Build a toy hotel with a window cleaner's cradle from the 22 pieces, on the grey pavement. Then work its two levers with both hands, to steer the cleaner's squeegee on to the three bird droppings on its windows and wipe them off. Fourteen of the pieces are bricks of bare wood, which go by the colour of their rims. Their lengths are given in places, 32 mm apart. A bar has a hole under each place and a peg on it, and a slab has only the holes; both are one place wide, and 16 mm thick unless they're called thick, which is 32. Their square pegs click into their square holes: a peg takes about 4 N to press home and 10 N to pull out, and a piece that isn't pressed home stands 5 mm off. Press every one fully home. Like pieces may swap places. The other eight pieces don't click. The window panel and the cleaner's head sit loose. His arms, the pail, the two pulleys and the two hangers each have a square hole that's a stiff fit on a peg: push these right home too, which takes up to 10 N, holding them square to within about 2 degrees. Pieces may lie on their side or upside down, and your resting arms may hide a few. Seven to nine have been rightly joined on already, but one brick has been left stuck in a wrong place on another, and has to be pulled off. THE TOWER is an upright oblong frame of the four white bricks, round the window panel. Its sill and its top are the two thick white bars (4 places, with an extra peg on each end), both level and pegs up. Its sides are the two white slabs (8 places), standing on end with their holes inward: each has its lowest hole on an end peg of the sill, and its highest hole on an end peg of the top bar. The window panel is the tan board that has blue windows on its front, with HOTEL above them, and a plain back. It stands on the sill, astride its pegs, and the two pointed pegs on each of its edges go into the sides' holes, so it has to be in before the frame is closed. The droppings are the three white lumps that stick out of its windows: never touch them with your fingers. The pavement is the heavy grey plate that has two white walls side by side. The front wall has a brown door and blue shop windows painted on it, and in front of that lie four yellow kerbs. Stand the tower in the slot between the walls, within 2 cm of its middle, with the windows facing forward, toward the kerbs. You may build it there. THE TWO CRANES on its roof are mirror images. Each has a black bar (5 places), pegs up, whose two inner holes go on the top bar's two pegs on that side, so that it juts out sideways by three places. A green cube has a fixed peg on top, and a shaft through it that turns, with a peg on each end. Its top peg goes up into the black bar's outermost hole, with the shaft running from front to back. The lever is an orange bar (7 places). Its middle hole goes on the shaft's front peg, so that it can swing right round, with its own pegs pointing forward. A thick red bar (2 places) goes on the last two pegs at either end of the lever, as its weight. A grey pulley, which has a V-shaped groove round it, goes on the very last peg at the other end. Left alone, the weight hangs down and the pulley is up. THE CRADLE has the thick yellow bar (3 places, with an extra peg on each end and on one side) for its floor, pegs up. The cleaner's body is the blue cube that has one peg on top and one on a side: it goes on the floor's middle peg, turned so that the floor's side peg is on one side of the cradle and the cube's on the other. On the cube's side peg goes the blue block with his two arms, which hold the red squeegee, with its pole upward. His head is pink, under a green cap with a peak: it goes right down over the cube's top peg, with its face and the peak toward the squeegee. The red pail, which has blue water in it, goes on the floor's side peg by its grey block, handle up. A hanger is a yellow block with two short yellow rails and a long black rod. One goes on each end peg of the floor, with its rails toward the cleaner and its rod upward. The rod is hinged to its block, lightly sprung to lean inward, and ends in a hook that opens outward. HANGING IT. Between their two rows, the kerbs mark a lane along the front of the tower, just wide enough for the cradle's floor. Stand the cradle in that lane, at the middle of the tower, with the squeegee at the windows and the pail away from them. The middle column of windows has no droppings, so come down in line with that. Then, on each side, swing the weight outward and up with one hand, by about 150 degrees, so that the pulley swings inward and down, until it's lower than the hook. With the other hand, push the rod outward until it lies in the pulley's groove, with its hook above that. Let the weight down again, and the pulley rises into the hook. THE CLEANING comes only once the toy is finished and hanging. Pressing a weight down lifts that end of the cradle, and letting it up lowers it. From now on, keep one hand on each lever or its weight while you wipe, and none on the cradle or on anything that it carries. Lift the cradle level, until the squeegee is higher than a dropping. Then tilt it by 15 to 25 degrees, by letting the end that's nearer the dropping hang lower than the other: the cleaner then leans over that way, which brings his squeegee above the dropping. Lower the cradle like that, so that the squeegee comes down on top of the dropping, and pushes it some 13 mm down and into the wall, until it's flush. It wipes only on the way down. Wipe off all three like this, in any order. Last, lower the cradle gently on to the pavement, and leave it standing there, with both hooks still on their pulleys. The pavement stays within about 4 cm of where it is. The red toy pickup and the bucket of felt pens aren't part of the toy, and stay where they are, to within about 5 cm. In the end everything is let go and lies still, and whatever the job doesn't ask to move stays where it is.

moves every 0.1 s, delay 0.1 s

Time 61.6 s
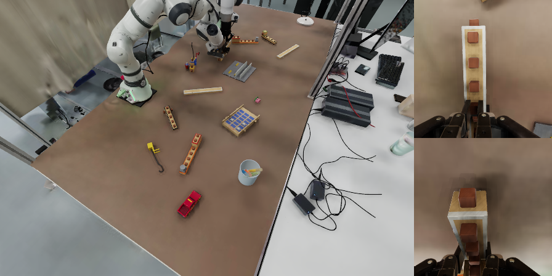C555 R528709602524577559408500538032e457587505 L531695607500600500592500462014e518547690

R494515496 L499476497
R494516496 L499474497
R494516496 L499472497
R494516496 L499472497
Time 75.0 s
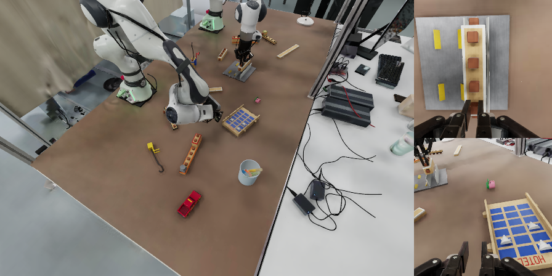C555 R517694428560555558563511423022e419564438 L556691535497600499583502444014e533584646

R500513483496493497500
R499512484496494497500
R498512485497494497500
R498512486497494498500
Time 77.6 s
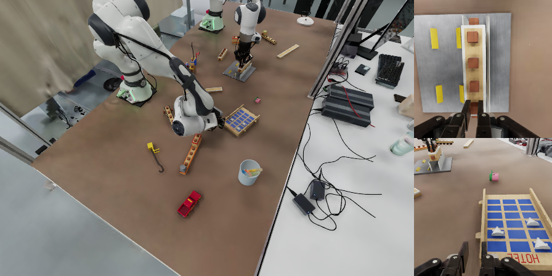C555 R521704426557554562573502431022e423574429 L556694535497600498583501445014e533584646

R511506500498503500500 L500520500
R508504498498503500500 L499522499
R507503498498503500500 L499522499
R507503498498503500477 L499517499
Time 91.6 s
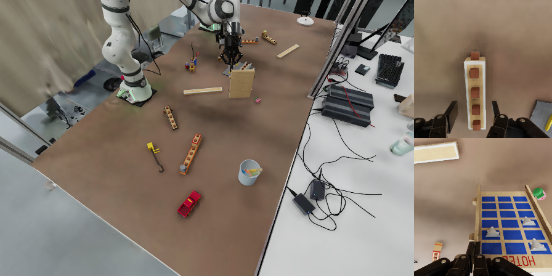C555 R534664481507581442600498509005e428553485 L527698597493599484592500462050e520549684

R508478535499480501494
R508477535498479501494
R506481528498482501494
R506481531498481501494
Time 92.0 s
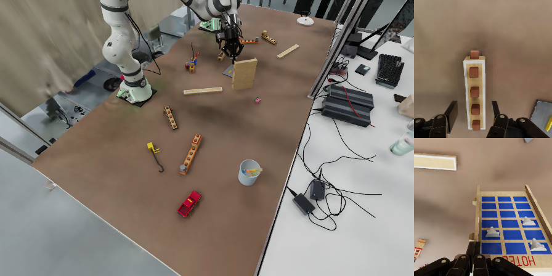C555 R538659492518582445596498527005e426552487 L527699597493599484592500462050e520549683

R507481534498479501494
R505484528498482501494
R505485532498481501494
R507487536498479501494
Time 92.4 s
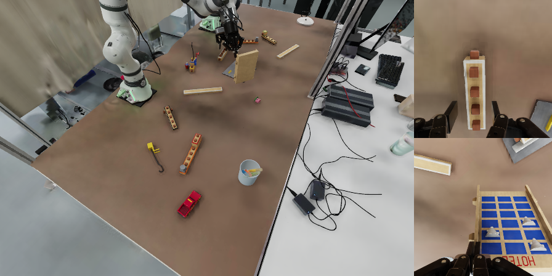C555 R541655500526581448591498542005e424552489 L527699597493599484592500462050e520549683

R505490530498482501494
R506492533498481501494
R508494536498480501494
R506495531498483501494
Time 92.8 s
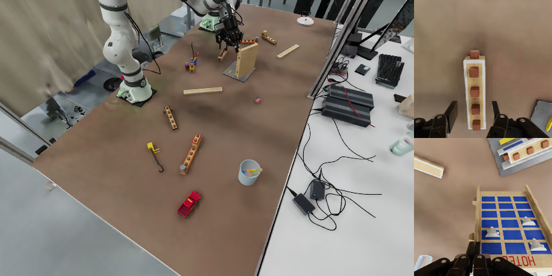C555 R544653511535581454582498557005e424551490 L527699597493599484592500462050e520549683

R507497535498482501494
R510498538498480501494
R509500534499482501494
R509502532499483502494
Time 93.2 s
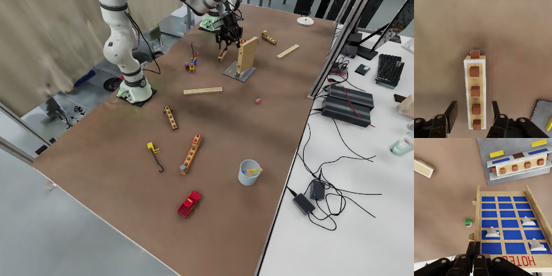C555 R546652521543581460571498571005e424551491 L527699597493599484592500461050e520549683

R509502529499485502494
R510502527498486501494
R510502525498488501494
R509501521499490501494
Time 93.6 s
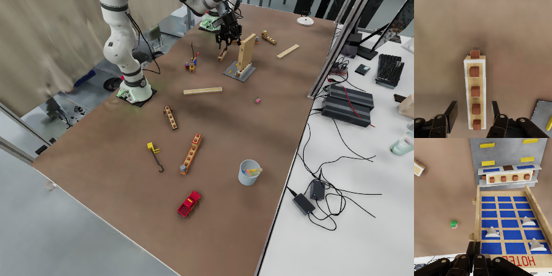C555 R548653529548581466559498581005e425552491 L527699597493599484592500461050e520549683

R507504516499493501494
R506506511499495501494
R505508508499496501494
R505510508499497501494
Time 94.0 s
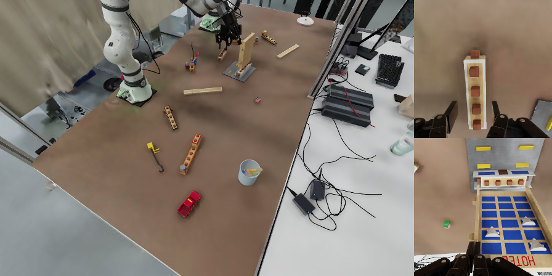C555 R549654532549581468555499583005e426553491 L527699597493599484592500461050e520549683

R505510508
R505509507
R504506507
R504503507
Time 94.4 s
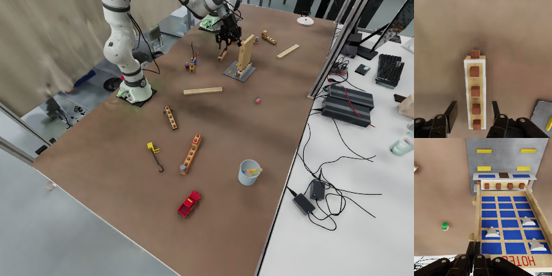C555 R549657532549581468554500584005e428554491 L527699597493599484592500462050e520549683

R504501506
R504499506
R504499506
R504499505
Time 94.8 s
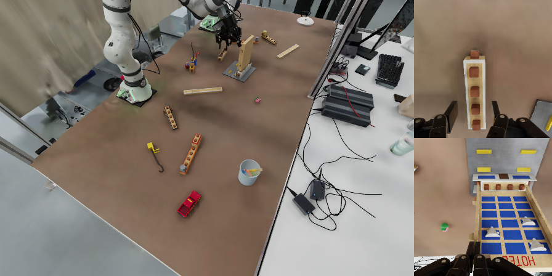C555 R550657533549581469554500584005e428554491 L527699597493599484592500462050e520549683

R503500504
R502501502
hold
hold
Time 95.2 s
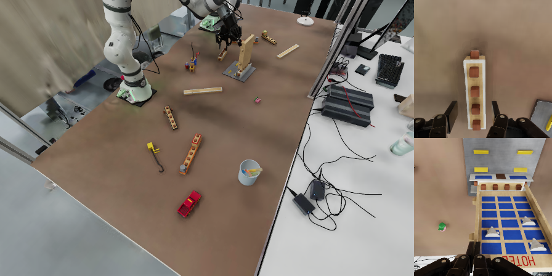C555 R550657534550581469553500585005e429554492 L527699597493599484592500462050e520549683

hold
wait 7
L500511500
L499522499499499500500
L498530498
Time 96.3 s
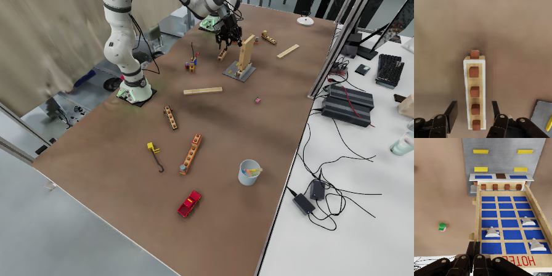C555 R550658534549581469554500584005e429555492 L527699597494598484592500462050e520550682

L497534497
L497529496
L497522494
L497513492
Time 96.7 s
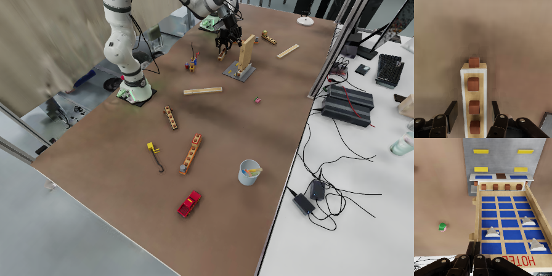C555 R550658534549581469554500584005e429555492 L527709598494599484593499463050e522553675

L498506492
L498502492
L498500493
L498500494500501501460
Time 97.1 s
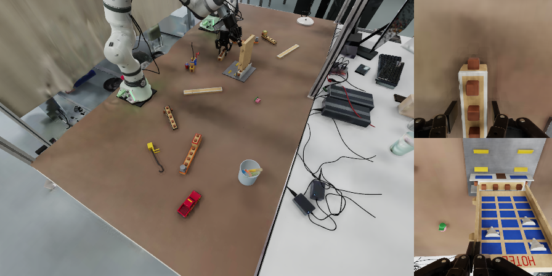C555 R550658534549581469554500584005e429555492 L527710597494598484593499463050e523555673

L498501495500501501460
L498501496500501501460
L498502497500501501464
L498502499500501501468
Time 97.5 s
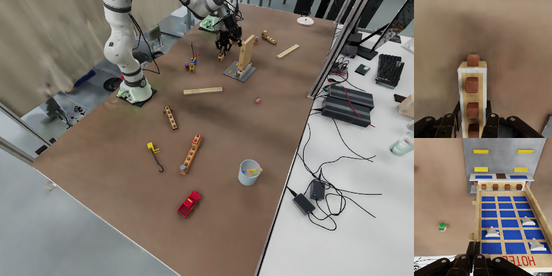C555 R550658534549581469554500584005e429555492 L527710596494598483593499463032e523555673

L499502499500501501468
L499502500501500501468
hold
hold
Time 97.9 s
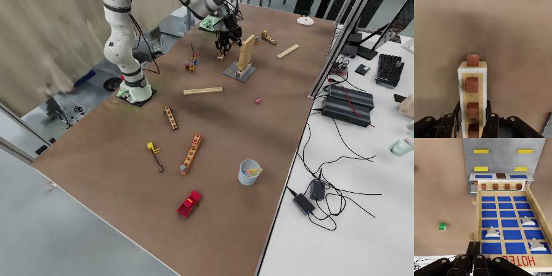C555 R551657534549581469554500584005e429554492 L527710596494598483593499462032e523555673

hold
hold
hold
hold
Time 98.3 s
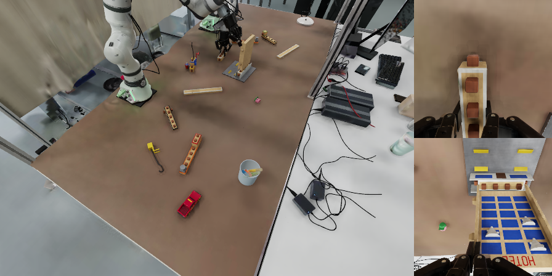C555 R551657534549581469554500584005e429554492 L527710596494598483593500462032e523555673

L500491501
L500480501
L509467501500501500490
L519455502
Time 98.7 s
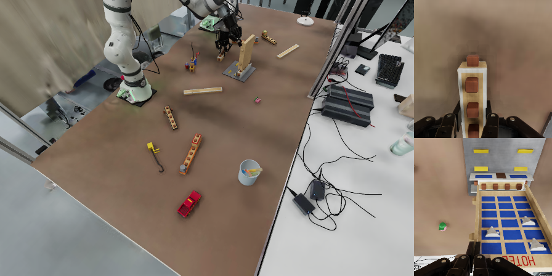C555 R551657534549581469554500584005e429554492 L526709595493598484593501462032e523554674

L537446505499503499490
L551441507499503499490
L560441509499504498490
L563442510499504498490
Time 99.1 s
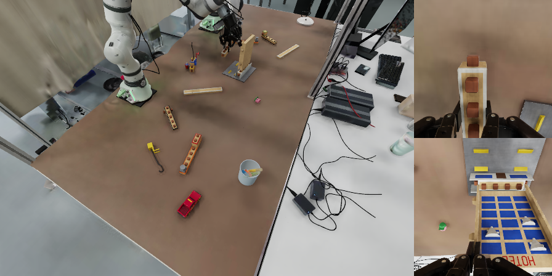C555 R551657534549581469554500584005e429554492 L538696594492598484591501459032e523550683

L562444510499505499490
L560446510499505499490
L559446509500505499490
L559447508500505499490
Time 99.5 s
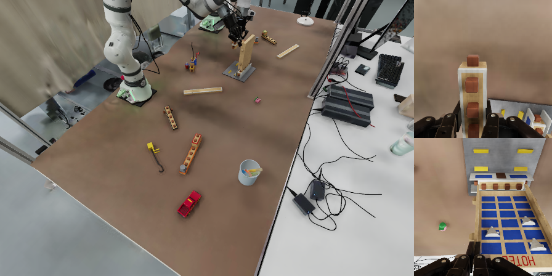C555 R550657534549581469554500584005e429554492 L557682596491598484589501455032e524547691

L560448508500505498490
L561448509500505497490
L562449510501505497490
L563449510501505497490
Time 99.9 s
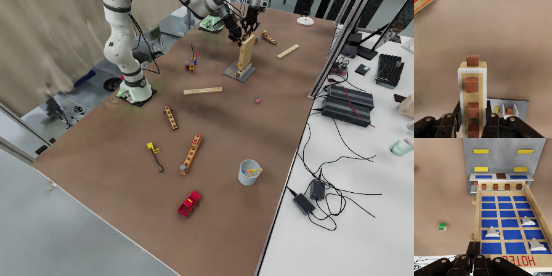C555 R550657534549581469554500584005e429554492 L572670596489598483587501451032e525546695

L563450510502505497490
L564451510502505497490
L556458509502504497490
L549466507502504497490
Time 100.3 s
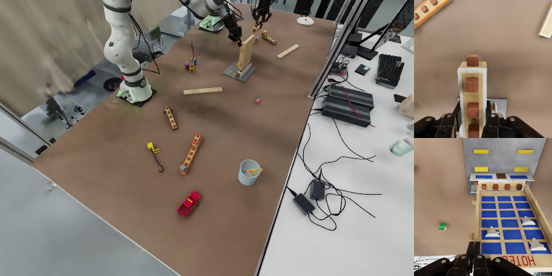C555 R550657534549581469554500584005e429554492 L589656597489598483585501447032e528546697

L533480506503502497490
L520490506503501497490
L512495506503501497490
L508497507503500497490
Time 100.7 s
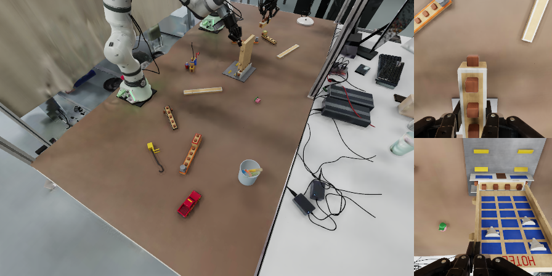C555 R550657534549581469554500584005e429554492 L597650597488598483583500445032e530547696

L508495508503500497490
L507494509503500497490
L506494508502499498490
L504495506
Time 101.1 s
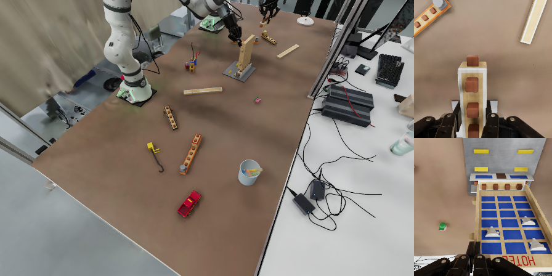C555 R550657534549581469554500584005e429554492 L599650598490598485583500444032e531547695

L501497504
L498498502
L497498501
L497499501
